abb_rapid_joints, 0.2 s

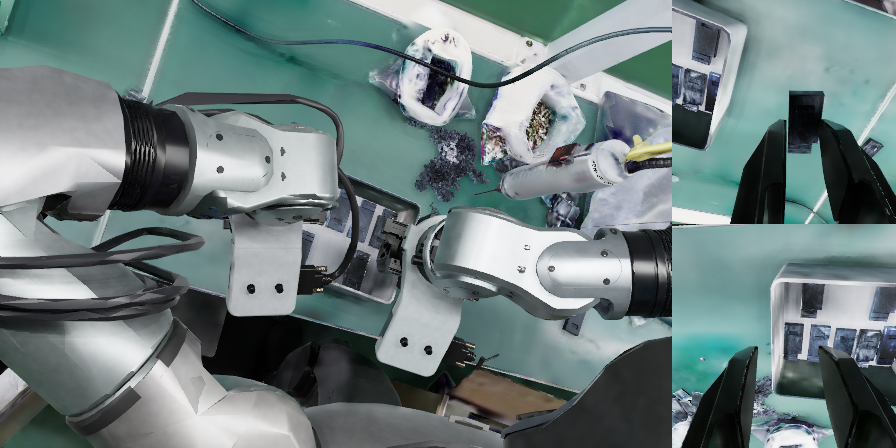R joints -106 -33 97 -29 -3 18 75, 169 -22 96, 0 -13 -99, 5 99 -13, 32. L joints -100 81 -106 -42 10 0 -65, 172 137 92, -2 1 -100, -31 95 1, 18. Camera 72 229 689, 18 -28 -94, 28 -90 32
T_ROB_R: MoveAbsJ [-106.2,-33.2,96.7,-29.3,-2.8,17.6,74.8], vmax, fine, tool0;
T_ROB_R: g_MoveTo 32.2;
T_ROB_L: MoveAbsJ [-100.5,81.1,-105.9,-42.1,10.1,0.5,-64.8], vmax, fine, tool0;
T_ROB_L: g_MoveTo 17.9;

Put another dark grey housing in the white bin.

T_ROB_R: MoveAbsJ [-104.7,-51.0,101.4,-36.4,-7.6,8.0,70.1], vmax, fine, tool0;
T_ROB_R: g_MoveTo 32.4;
T_ROB_L: MoveAbsJ [-96.8,58.6,-96.0,-40.5,8.8,9.2,-72.4], vmax, fine, tool0;
T_ROB_L: g_MoveTo 11.8;
